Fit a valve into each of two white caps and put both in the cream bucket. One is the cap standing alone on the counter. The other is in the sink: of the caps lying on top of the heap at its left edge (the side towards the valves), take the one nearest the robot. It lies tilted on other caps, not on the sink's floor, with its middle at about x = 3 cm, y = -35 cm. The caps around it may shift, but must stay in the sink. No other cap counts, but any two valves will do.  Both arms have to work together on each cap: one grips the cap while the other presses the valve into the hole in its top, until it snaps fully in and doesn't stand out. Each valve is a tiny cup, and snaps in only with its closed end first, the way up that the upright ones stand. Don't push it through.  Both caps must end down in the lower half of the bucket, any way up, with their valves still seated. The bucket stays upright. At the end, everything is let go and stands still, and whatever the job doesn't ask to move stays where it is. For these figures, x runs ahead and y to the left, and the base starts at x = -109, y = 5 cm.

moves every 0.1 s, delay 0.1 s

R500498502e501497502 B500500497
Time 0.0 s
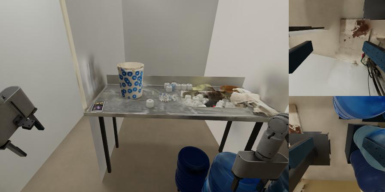C525 R603649336498600499600502498094e633608294 L398590345502596529497529404094e356565310 E500526

R499493507499503500500e502489507
R499486512498506500500e504478513
R501479517498508499500e507467517
R504473521498511498500e508458519
R508467523498515498500e509451518
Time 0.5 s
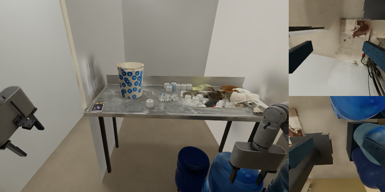C525 R604640343499600495599500485094e635595299 L398590345502596529497529404094e356565310 E500526

R514463523499520497500e511445515
R521459523500523497500e512442510
R526456522501526497500e512441505
R530455520502528498500e511442500
R532456517503528499500e511447495
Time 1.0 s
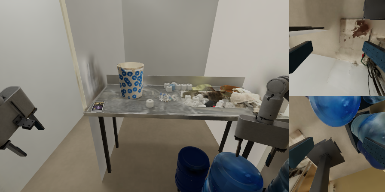C525 R615619354502600494581495442094e641567303 L398590345502596529498529404094e356565310 E500526

R531458514504527500500e510453492
R528463511504523501500e508461490
R523472508503517501500e506472492
R513484505502510500500e503484495
R505494502501504500500e502494497
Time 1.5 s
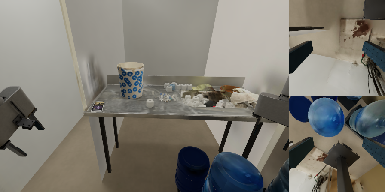C525 R629602358501600499554499416094e645549300 L398590345502596529497529404094e356565310 E500526

R501499501
R501500500
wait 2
L502501501e501501500
L508503504501499498500e502501501
L516505509501497496500e503502502
L522507514501496495500e506503503
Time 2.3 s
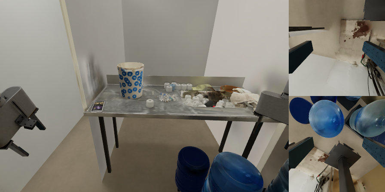C525 R629602359500600499554499416094e645548300 L401591346504595530500530405094e357566311 E500526

L529509517502495493500e508505504
L536511521503494491500e509506504
L542512524503494490500e511506505
L546513526504494490500e513507506
L551514527504494489500e514509506
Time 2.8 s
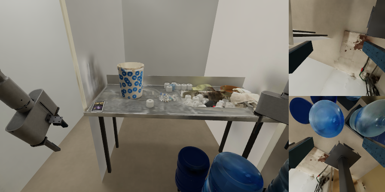C525 R629602359500600499554499416094e645548300 L422597358516592536517534407094e363569313 E500526

L555515527504494487500e515510506
L558516527505494486500e515511505
L560515526505495486500e517511505
L563515523504496485500e519512505
L565514519504497485500e519513505
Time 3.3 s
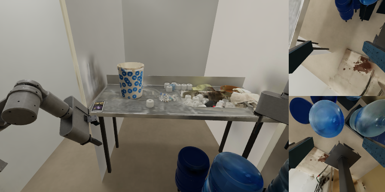C525 R629602359500600499554499416094e645548300 L455605372536581546536533413094e372574316 E500526

L566513514504499485500e519513504
L568513508503501484500e519514503
L568512502503502484500e519514502
L567511495502504484500e519514501
L566510487501506485500e519514501
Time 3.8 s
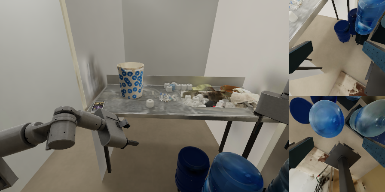C525 R629602359500600499554499416094e645548300 L492611375560564549544525414094e382581317 E500526

L563509480500507485500e519513500
L560508473500508486500e518513499
L555507468499509487500e518513499
L550506465498510488500e516512498
L544506463497509489500e515510498
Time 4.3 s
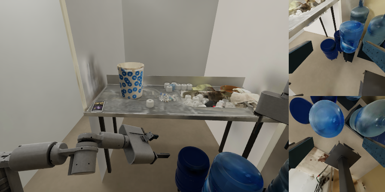C525 R629602359500600499554499416094e645548300 L521615361579548538536513408094e391587317 E500526

L538505462497509491500e514509498
L532504464497509492500e512509498
L526504467497508493500e510507498
L519503473498507495500e508506498
L513502480498505497500e506504499
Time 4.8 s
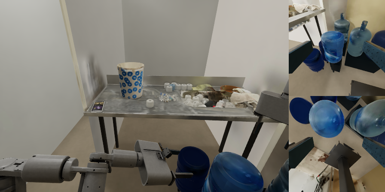C525 R629602359500600499554499416094e645548300 L540617341591535520521502402094e397592316 E500526

L507502489499502498500e503502499
L503501496e501501500
hold
hold
hold
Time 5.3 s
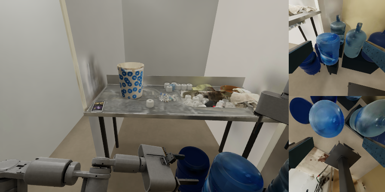C525 R629602359500600499554499416094e645548301 L541618338592534518519501402094e399593316 E500526

hold
B505500503
B510499505
B515499506
B518498506
B518498507
B518498507
B518498507
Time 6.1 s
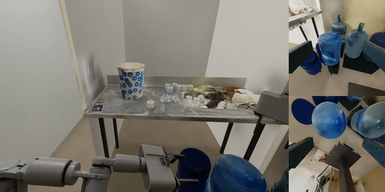C525 R632605361500600499554499416094e649551302 L545621340592534518519501402094e402596318 E500526

B519498507
B519497507
B519497508
B519497508
B518498507
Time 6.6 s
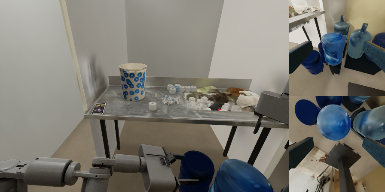C525 R626605362500600499555499416094e643551304 L539621341592534519520501402094e397596317 E500526

B518498507
B518498507
B519498508
B519497508
B519497508
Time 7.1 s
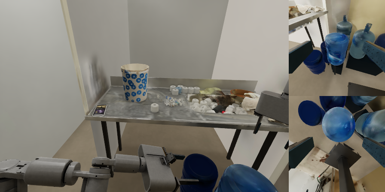C526 R630599359500600499554499416094e647545300 L543615338592534519520501402094e400590315 E500526

B519497508
B518498507
B518498507
B518498507
B519498507
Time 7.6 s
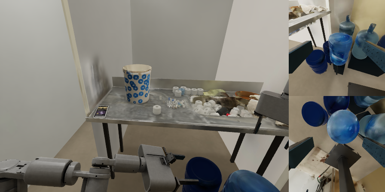C525 R630606359500600499554499416094e646551301 L543621338592534519520501402094e400596316 E500526

B519497507
B519497508
B519497508
B518498508
B518498508
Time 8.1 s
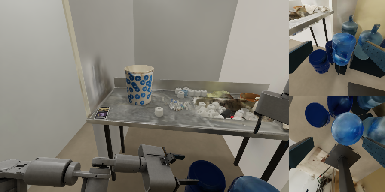C525 R628600364500600499555499416094e645546305 L541616342592534520521501402094e399591318 E500526

B518498507
B518498507
B519498507
B519498508
B519498508
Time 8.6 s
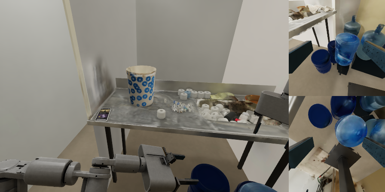C526 R630604359500600499553499415094e647549301 L543620339592534518519501402094e400595317 E500526

B519498508
B518498508
B518498507
B518498507
B519498507
